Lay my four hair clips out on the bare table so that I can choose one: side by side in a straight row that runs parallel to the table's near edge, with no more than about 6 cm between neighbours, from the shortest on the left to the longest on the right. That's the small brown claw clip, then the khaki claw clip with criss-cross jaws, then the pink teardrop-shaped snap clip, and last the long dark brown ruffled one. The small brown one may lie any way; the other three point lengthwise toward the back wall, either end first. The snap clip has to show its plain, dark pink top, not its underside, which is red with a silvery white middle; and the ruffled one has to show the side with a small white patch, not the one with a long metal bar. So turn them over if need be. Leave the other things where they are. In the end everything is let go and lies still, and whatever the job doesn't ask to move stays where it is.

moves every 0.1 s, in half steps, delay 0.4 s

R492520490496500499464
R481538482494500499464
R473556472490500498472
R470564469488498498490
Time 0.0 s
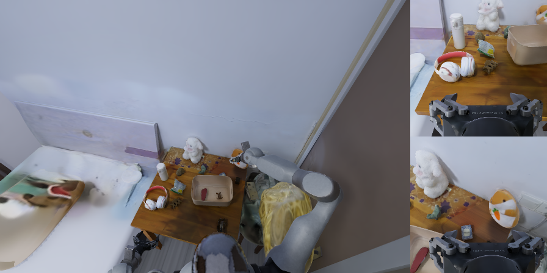C546 R548754436489583555597498523102e603654327 L413792336516560579598500480102e422743189

R469560471490498498500
R469560471490500498500e470508524
R470562469488500498500e470510526
R474560470488498498500
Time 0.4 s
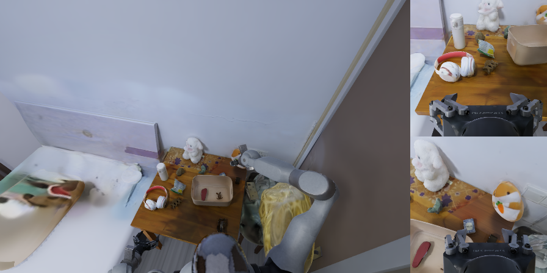C546 R545762433490586551597498522067e600656330 L413792336516560579598500480102e422743189

R474560470490500498500
R471560472490500498500
R469560471490498498500
R471560472490500498500
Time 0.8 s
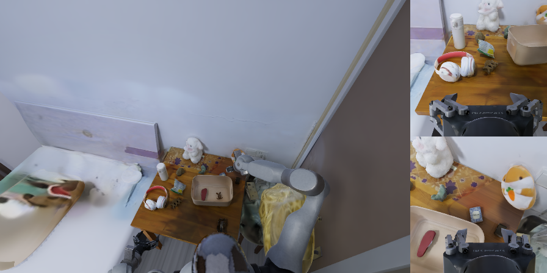C546 R539774427491589544597499523067e595658335 L413792336516560579598500480102e422743189

R471560472490500498500e486540528
R471558473490500498500e490544527
R471558473488500500500
R469560471488500500500
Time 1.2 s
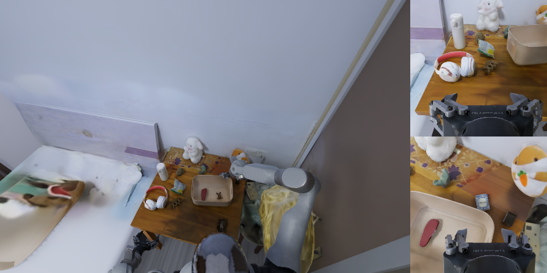C546 R534786421492592538597499523067e591663340 L413792336516560579598500480102e422743189

R471558473490498498500
R471560472490498498500e487552524
R473560474490500498500e494560521
R472556476490500500500
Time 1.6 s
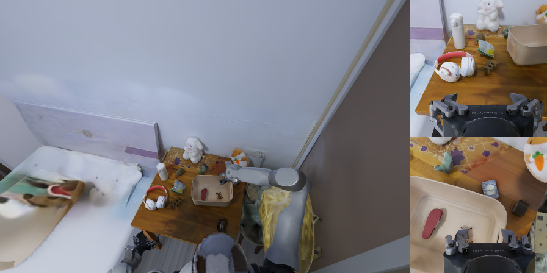C546 R528799414493595530597500523067e587672346 L413792336516560579598500480102e422743189

R484534487
R487528493496500499500
R489530496496500499500e502542509
R487532493494500499500e507548508
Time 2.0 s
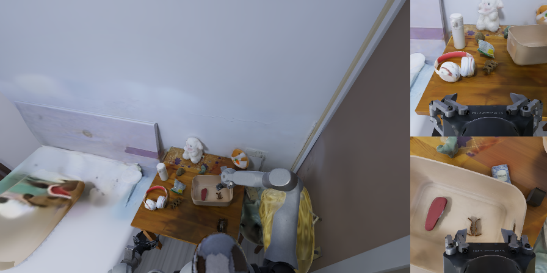C546 R523810410495597524597500524067e584679349 L413792336516560579598500480102e422743189

R491526494
R494518499
R494516499498500500500
R494514499e504526503
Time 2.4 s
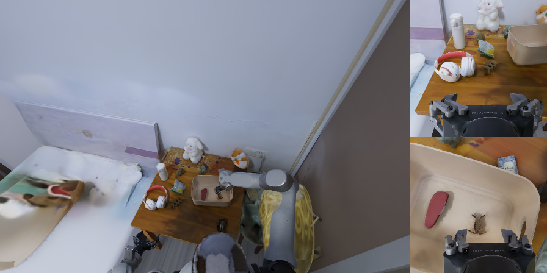C546 R521816408496598520597499524067e582685351 L413792336516560579598500480102e422743189

R494514499e506528501
R495516497498502502500
R498512500
R498506502
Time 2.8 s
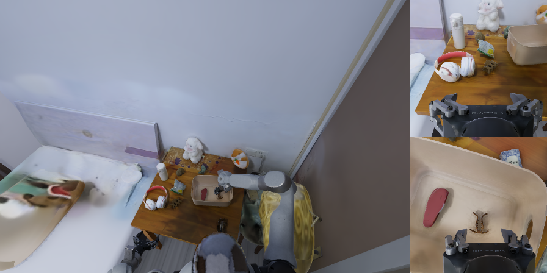C546 R520820407496598519597500524067e582690352 L413792336516560579598500480102e422743189

R496502499
R496500499
R496498499
R496500499
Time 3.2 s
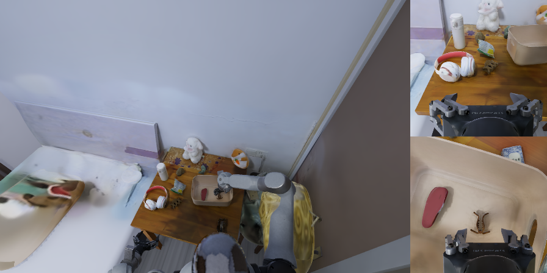C546 R520823407496598518597500523067e583694353 L413792336516560579598500480102e422743189

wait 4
R497518504498498500500
R497532505
R499536506
R503522505
R503516505
R501516506
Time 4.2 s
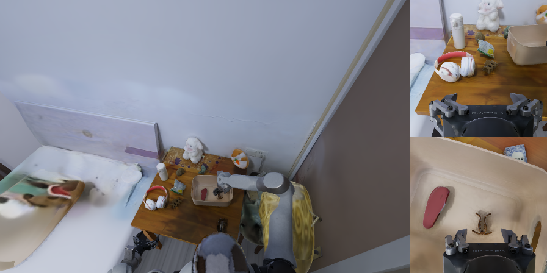C546 R518825407495599517597501524067e581696353 L413792336516560579598500480102e422743189

R501518504
R501518504
R503516505
R501516504
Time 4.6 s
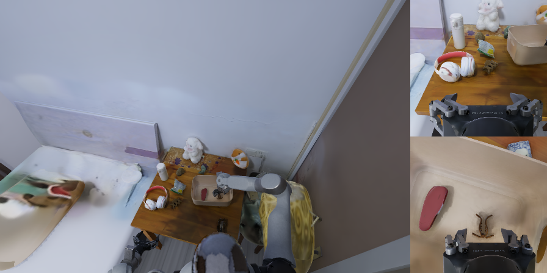C546 R518829408495599516597501524067e580699354 L413792336516560579598500480102e422743189

R501516504
R502510502
R504504503
R504500503
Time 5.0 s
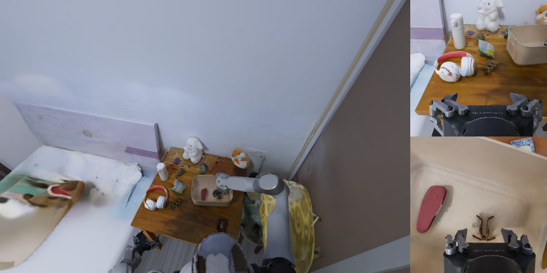C546 R518832408495599516597501524067e579701354 L413792336516560579598500480102e422743189

R504500503
hold
hold
hold
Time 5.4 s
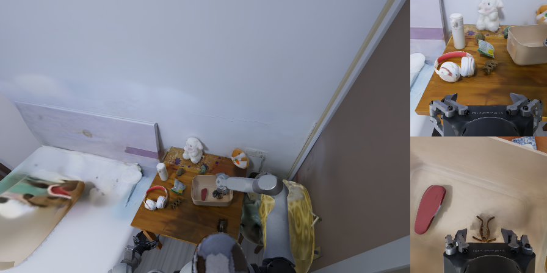C546 R518834408495599516597501524067e578702354 L413792336516560579598500480102e422743189

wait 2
R500500500500500500460
R500500500500500500460
R500500500500500500460
R500500500500500500462
R500500500498500500473
R500500500498500500476
R500500500500500500476
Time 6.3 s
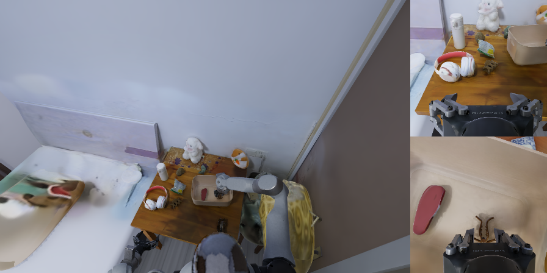C546 R518834409496599517597500524033e578702354 L413792336516560579598500480102e422743189

R498500498500500500476
R502476498
R506450501500502498490
R505412505502496498490
